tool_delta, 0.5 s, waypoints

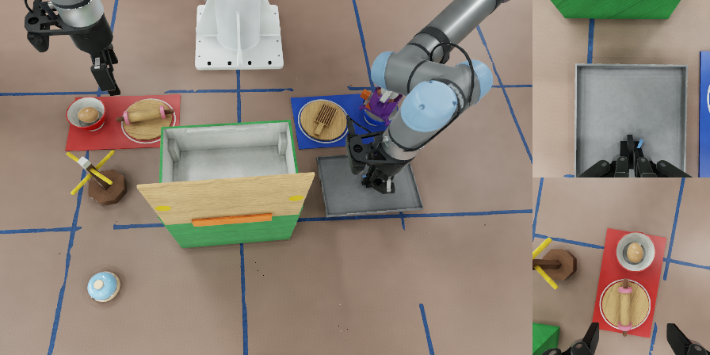R -318 637 532, 0 100 0, -22 0 97, 87. L 290 759 342, 0 100 0, -10 0 99, 9. Camera 810, 4 91 41, 100 -4 0

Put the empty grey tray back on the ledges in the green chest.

R500500499499501501501 L534496327500500501491
